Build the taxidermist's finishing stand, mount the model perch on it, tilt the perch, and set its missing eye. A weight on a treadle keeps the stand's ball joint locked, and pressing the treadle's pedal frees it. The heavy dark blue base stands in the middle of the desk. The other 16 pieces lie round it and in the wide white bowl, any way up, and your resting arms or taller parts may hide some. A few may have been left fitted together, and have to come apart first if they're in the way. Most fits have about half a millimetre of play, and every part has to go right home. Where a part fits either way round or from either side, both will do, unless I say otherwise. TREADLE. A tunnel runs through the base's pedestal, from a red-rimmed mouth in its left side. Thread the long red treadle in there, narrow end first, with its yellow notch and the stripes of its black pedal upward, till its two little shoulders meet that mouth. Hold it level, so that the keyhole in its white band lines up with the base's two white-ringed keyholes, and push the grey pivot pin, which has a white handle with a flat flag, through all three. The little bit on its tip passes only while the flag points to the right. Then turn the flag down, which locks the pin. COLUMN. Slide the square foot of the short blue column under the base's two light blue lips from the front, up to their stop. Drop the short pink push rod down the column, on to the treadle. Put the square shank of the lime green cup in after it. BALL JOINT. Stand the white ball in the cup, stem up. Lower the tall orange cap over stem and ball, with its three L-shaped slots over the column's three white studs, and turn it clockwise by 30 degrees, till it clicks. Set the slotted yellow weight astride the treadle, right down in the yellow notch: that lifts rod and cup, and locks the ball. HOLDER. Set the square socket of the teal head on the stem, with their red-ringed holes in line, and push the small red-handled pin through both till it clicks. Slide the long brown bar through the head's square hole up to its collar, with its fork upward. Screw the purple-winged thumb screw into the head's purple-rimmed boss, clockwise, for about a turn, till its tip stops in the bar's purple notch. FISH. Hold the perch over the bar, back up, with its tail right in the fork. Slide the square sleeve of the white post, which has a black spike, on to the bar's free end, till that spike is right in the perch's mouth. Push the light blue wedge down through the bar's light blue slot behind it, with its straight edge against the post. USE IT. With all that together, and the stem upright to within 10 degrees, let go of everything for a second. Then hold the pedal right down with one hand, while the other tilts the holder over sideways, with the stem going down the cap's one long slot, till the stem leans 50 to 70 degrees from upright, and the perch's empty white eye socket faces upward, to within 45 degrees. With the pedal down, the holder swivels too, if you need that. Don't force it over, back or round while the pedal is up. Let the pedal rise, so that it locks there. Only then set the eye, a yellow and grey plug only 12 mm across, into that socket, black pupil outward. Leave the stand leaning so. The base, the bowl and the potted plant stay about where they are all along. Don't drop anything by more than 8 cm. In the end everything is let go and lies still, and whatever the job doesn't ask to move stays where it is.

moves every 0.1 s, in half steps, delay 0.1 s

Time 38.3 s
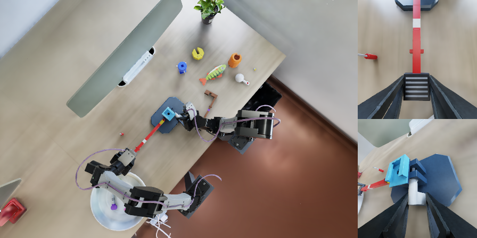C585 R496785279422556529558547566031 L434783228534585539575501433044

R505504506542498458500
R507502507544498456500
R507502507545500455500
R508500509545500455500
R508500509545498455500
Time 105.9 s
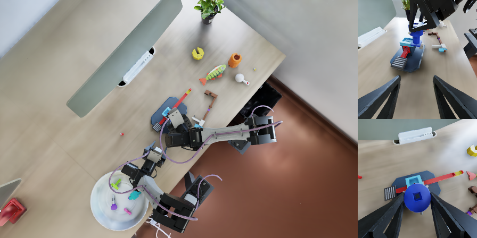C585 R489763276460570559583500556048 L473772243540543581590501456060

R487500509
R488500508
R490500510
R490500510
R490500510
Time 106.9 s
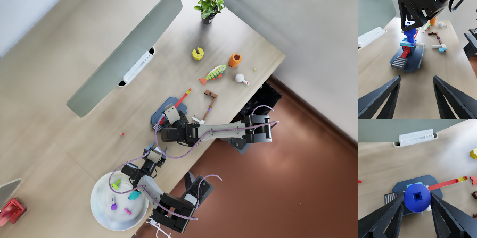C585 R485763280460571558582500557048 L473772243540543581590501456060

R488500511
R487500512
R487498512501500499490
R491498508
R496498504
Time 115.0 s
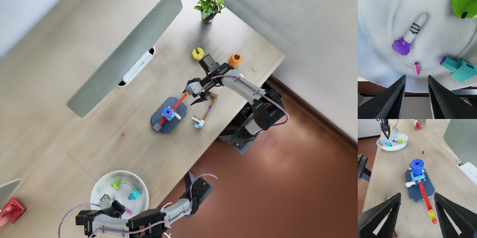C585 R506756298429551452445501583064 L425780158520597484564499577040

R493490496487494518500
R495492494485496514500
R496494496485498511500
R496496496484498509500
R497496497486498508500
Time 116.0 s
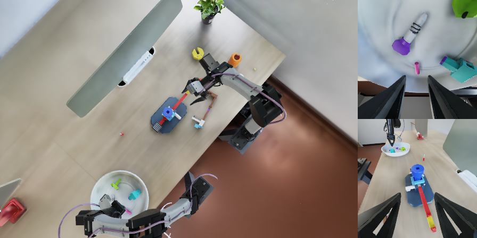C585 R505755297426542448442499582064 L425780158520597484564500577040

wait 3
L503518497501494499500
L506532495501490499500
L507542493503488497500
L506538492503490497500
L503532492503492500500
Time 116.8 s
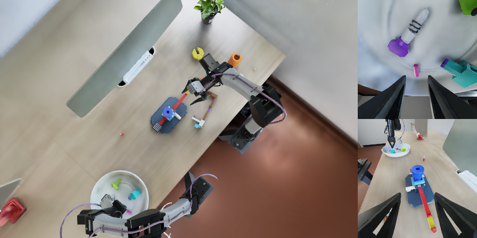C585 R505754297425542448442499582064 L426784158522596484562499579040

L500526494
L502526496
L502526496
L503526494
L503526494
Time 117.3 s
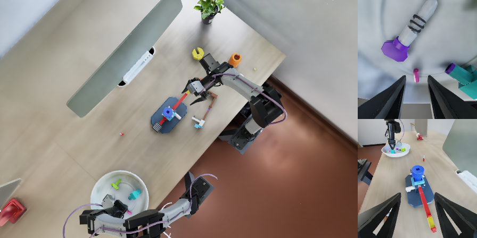C585 R505754297425542448442499582064 L427788157522596485560498580040

L502524496
L500518497
L500514497
L500510497
L503510497
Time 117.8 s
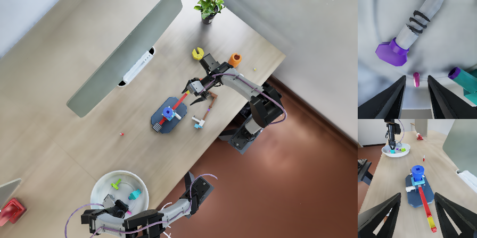C585 R505754297425542448442499582064 L427790156522596485560499580040

L503508497
L503508497
L501506499
L501504499
hold
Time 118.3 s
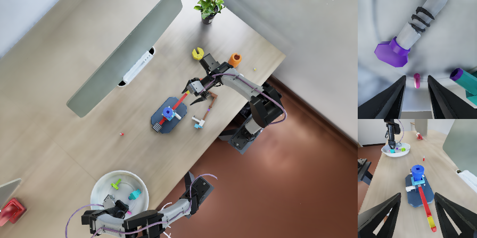C585 R505754297426542448443499582064 L427791156522596486559498581040

hold
hold
L500500500500502500460
L500500500500502500460
L500500500500502500484
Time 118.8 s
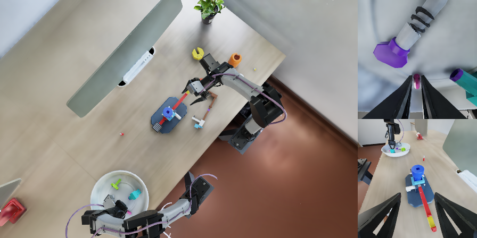C585 R505754297426542448443499582063 L427791156522597486559498581011

L500500500500502500490
L500500500500502500490
L500500500500502500490
hold
hold
hold
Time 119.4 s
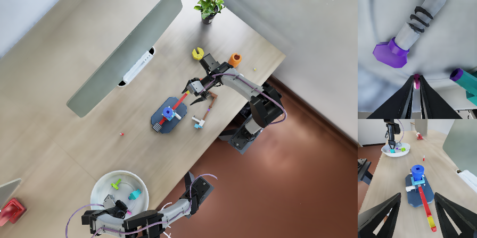C585 R505754297426542448443499582063 L427791156522597486560498580011

hold
R489488497500500492500 L501480501
R479474492501500480500 L500460503
R466452490507504469500 L498430530493504507490
R457434489510508464500 L494400555488508514490
R461424482511514459500 L490378586481514526490
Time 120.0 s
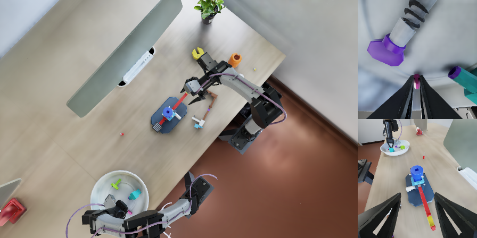C585 R502751297429550449443503582063 L428790157523596486561497580011

R468424481510520455500 L492370609476516536490
R478432482508524459500 L505392599478510537490
R488440484507526463500 L516416581482504533490
R495446486508526468500 L515432566483500532490
R497460491506522478500 L503446538488496528490
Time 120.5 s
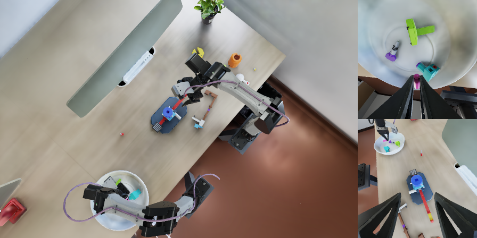C585 R496735292439569461454510588063 L429771180502597474570517569011

R498454489508522482500 L503444541489498532490
R498446486509522483500 L507438551493500537490
R493430484512524486500 L512432563494502541490
R493440487512518492500 L504438551496502537490
R502440487512522492500 L507438548500500538490
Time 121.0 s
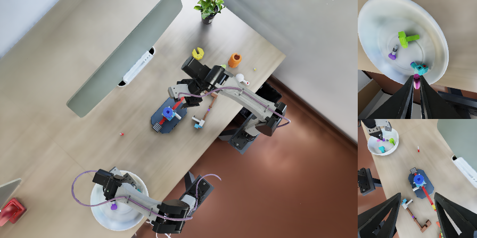C585 R496727289443577470464510593063 L433765190488595471571528564011

R506440486512526492500 L514440550500500538490
R505426482513528493500 L522436559501502542490
R503438486511522498500 L513442549503500538490
R509434489513524499500 L513442546507498540490
R516432488513530499500 L515444546511498541490
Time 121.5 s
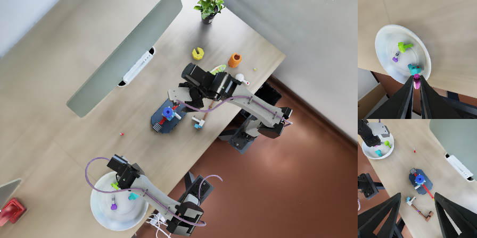C585 R497716285444581482477506597063 L439759202472592473570539560011

R515426486513530499500 L521444552513500543490
R510442490511522503500 L522440567518504546490
R506466500507516504500 L516440573524502549490
R500488506504510502500 L508448561523500545490
R491492505504504502500 L506452565527498543490
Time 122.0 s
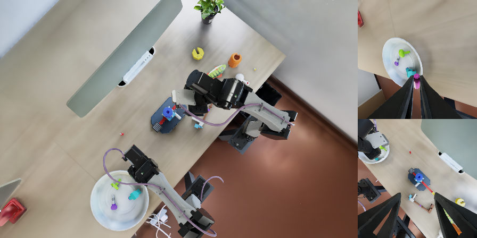C585 R501707283444583493490502599063 L447753215452586483566548557011

R487494504 L505452572532498544490
R486490502504500504500 L502454567531498539490
R484490504503500506500 L502452575537500539490
R484492504503500506500 L502450581541500541490
R487496504 L502452575540500537490
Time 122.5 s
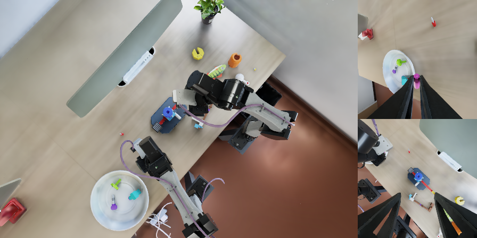C585 R501707283444583494491501600063 L451752225440580495562550560011

R487500504 L504452584544500535490
R491500503 L501448589547500536490
R494500503 L504450586546500534490
L507448592548500531490
L508450594551500529490
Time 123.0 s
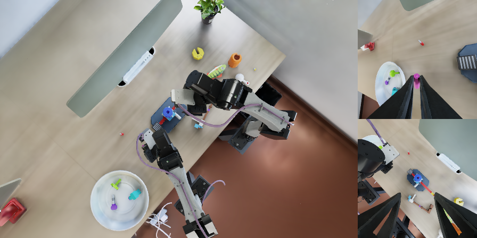C585 R500707283443582495491500600063 L456751240431571512561548564011

L508454591549500526490
L514458591552500523490
L521458593553500522490
L521456587552500520490
L530452587555500517490
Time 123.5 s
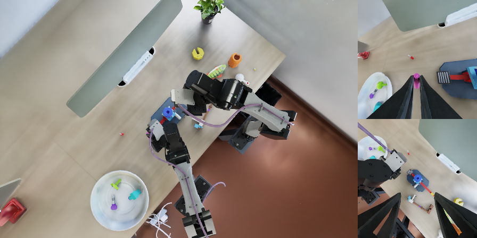C585 R499706283443582495491500600063 L461751255426560531561540569011

L534448586557500518490
L533448576555500515490
L539448573558500512490
L543446572561500509490
L533446556551498507490
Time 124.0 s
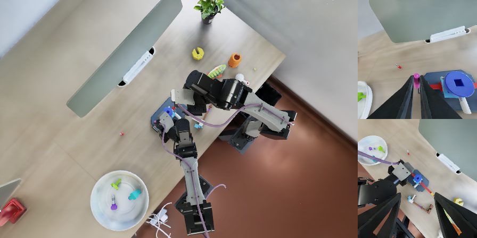C585 R499706283443582495491500600063 L470751268426548547564528572011

L535448552551500505490
L534446545551498505490
L530452538545498504490
L531458534542498501490
L524458529540496501490
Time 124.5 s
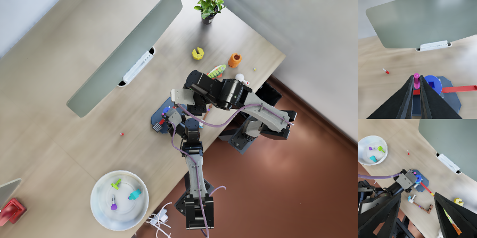C585 R499706283443582495491500600063 L478750277428537559567515573011

L525458526538496500490
L522462523535498500490
L512466516530496500490
L505472511527494499490
L503478509523494501490
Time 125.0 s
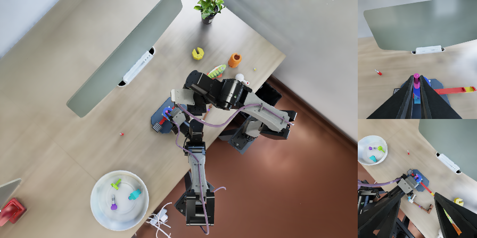C585 R499707283443582495491500600063 L482750279429532563568509573011

L505482509521496499490
L505482509520496501490
L505480509518496499490
L507480507516496499490
L505480506514498500490
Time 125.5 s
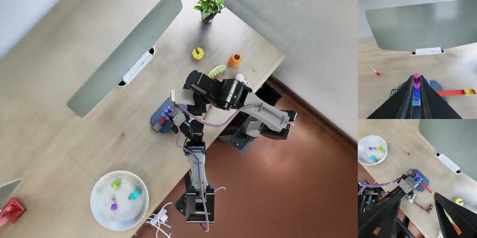C585 R499707283443582495491500600063 L482751280428529563567506574011

L504480504513498499490
L504480504513496499490
L504480504513496499490
L503480506511498500490
L501480504511498500490
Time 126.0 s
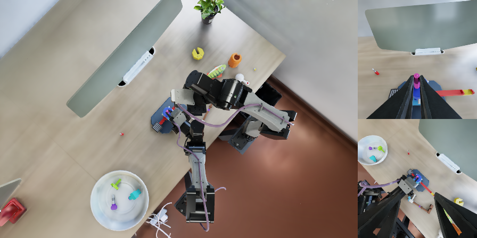C585 R499707283443582495491500600063 L482751280428528563567505574011

L498484504508498500490
L499490501
L499494501
L501496501
hold
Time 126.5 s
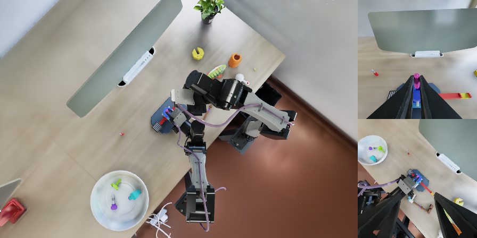C585 R499707283443582495491500600063 L482749280427525564566502575011

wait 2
L500502500
L500506500501500501490
L500510500
L500514500500498503490
L500520497500498503490
L500522497
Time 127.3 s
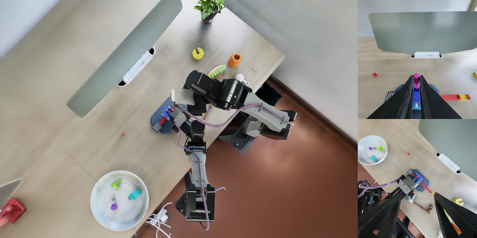C585 R499707283443582495491500600063 L482749281427524564566500575011

L499516496
L500510497
L500506497
L500508497
L500510494
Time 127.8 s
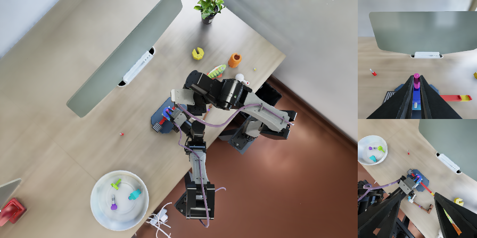C585 R499707283443582495491500600063 L482750281426522564565499576011

L500510494
L502510496
L500506497
hold
hold
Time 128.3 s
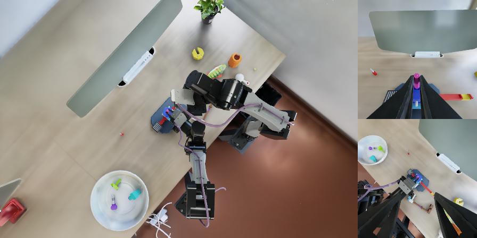C585 R499707283443582495491500600063 L482751280426523564565501576011

hold
L500502500
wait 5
L500504500
L500508500
L499512501
L499512501
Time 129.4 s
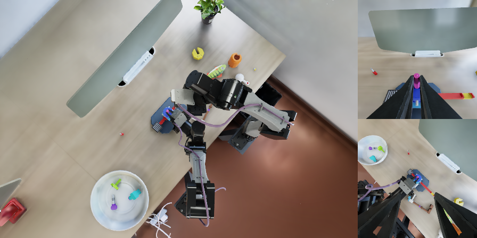C585 R500707283443582495491500600063 L482752280426523563565501576011

L499514501
L500512500
L499510501
L499510501
L499506501
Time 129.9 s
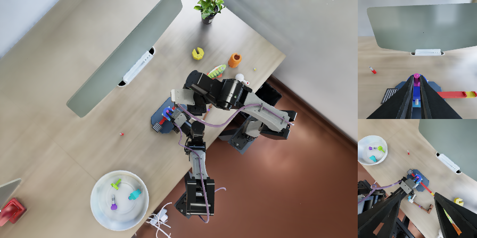C585 R500707283443582495491500600063 L482756280426524563565502576011

hold
hold
hold
hold
hold
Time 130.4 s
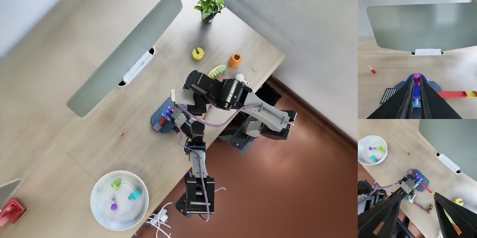C585 R500707283443582495491500600063 L482756280426523563565501576011

L500498500501500501525
L500500500501500501525
L500500500500500500519
hold
hold
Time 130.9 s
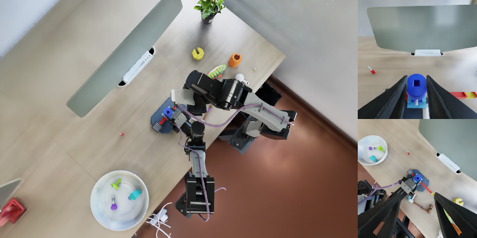C585 R500707283443582495491500600063 L482756280426522564566501575034

hold
hold
hold
hold
hold
hold
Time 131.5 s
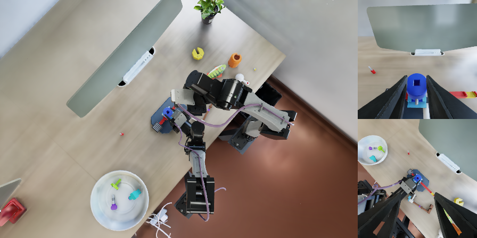C585 R500707283443582495491500600063 L482756280426523564566502575034

hold
hold
hold
L500496503
R493520510497494500500 L513490485
R485540516496486498500 L528486468500498497500
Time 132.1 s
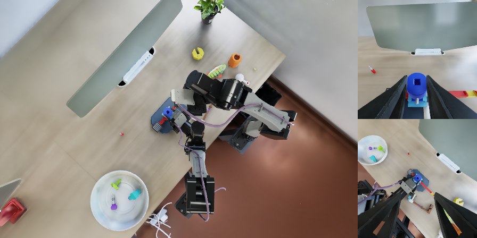C585 R500707283444582494490501600063 L482757280426523563566502576034

R477560525494478503500 L500482456497490491500
R468566533493474507500 L462478451495482486500
R462568530494470511500 L434482452492476483500
R461570528492468515500 L420488449488472478528
R462578530492466518500 L427488454489476477528
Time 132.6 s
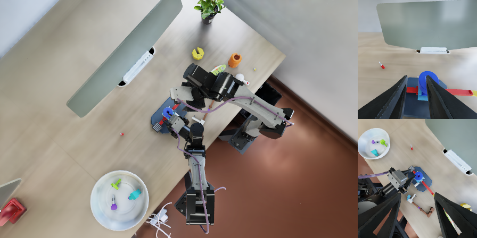C585 R499720287446582481479508597063 L477754271422531554557501582048

R466580531491466520500 L434488455491478476515
R472580532492466524500 L437488447492478474510
R478580529491466528500 L441488443492478471510
R482572525492468529500 L450488443494480473505
R489572524492470532500 L454486439497480473500
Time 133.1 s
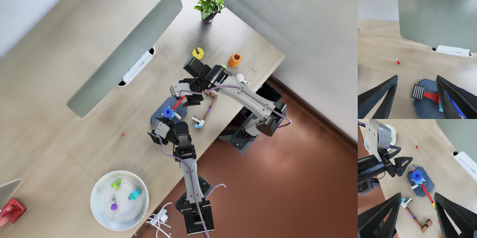C585 R498736292443576467464513592063 L464752262419544539543499590071

R495572521493472537500 L456488435495478472500
R499564517493474534500 L462488439497480473500
R507562516493476539500 L463488436499476473500
R511562515494478544500 L463490431500474470500
R511552509494482538500 L471490442499478476500
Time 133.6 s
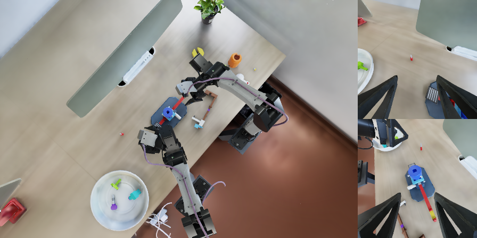C585 R502751296435561455450511586063 L453751248422559522525497597071

R517550506494484541500 L471490440501476475500
R521548505496486548500 L470492435502474473500
R518538502496490539500 L475492447504478477500
R508522503498492527500 L474494445505474476500
R493500501501494518500 L474502445504472472500
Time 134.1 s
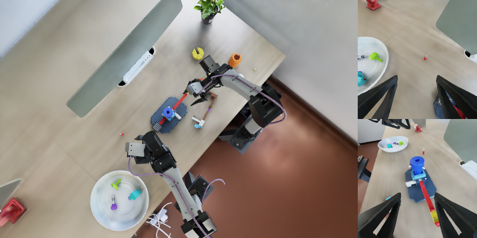C585 R507760298427547451445503584063 L446750237428568510509495600071

R492498500498494513500 L463506436504466469500
R494502497496496507500 L456514432504462466500
R497504497494498503500 L461526435505462465500
R497506497496498501500 L464530438505462465500
R499504499 L462532439508462465500
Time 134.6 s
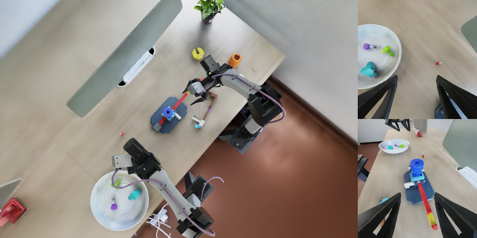C585 R506760298425543450443498582063 L436752224440580495483493598071

L461534441510462466500
L460536439511460468500
L461538441511460468500
L479526462508474476500
L482526460511474476500
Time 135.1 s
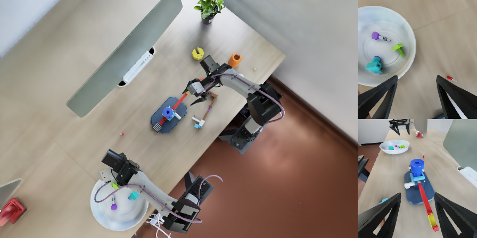C585 R506760298425542449443499582063 L426759211458589485456494589071

L482528454512470475500
L483522464509476480500
L480530453509470478500
L483532450511468476500
L488524464509476480500
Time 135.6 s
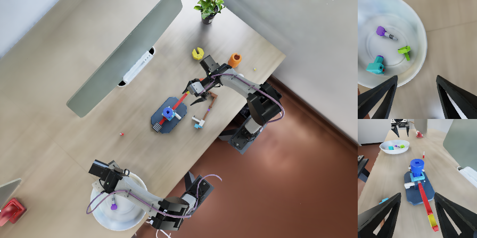C585 R506760298425542449443499582063 L421764203471594484440495580071

L489530453511472479500
L496530455511474479500
L493528460512474481500
L496532463509478483500
L501532475508484485500
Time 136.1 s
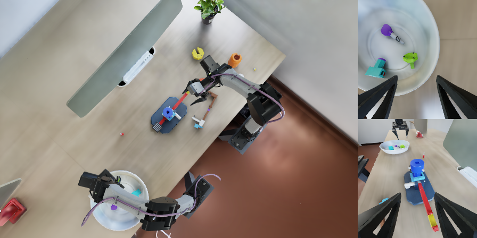C585 R506760298425542449443498582063 L416770192483597485425497566071

L505530485507488488500
L502526487506490489500
L500522489504492493500
L500520489504492493500
L499520490503492494500
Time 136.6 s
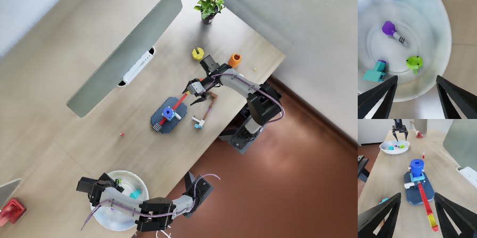C585 R506760298425542449443498582063 L416774190488598487422499563071

L500522489504492493500
L499522487504492493500
L500518492503494494500
L503514494503496494500
L503508497
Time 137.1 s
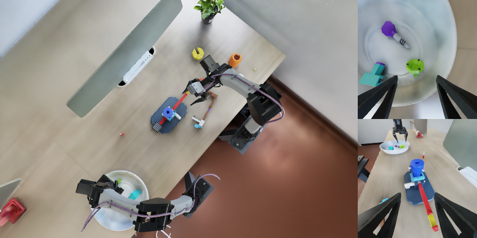C585 R506760298425542449443499582063 L415777188489599487420499560071

L504508499503498494500
L504508499502498496500
L504508499502498496500
L503506497
L503504497
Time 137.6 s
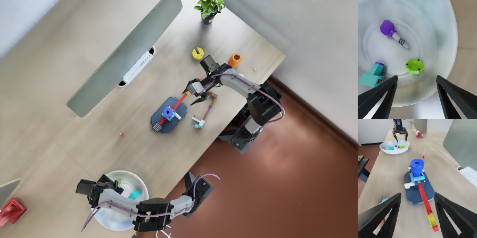C585 R506760298425542449443499582063 L415777188490599488420499560071

hold
hold
hold
hold
hold
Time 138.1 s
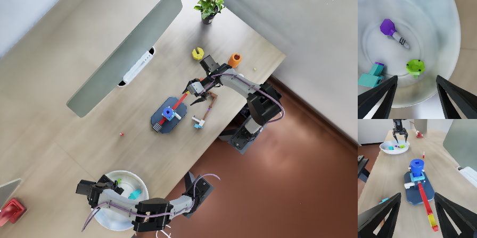C585 R506760298425542449443499582063 L415778188491599488420500559071

hold
hold
L500518494503500497500
L500532492506500495500
L500542489509500495500
L499536490507502496500
